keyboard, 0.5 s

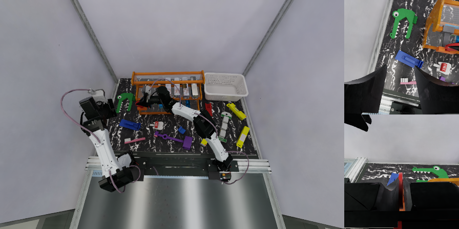R -232 742 502, -100 1 -2, -2 -2 100, 6. L -375 678 409, -17 57 80, 98 0 20, 58. Camera 975, -1 87 49, 100 1 0

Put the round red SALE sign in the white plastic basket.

R> r33 w2 i1 j2 x6
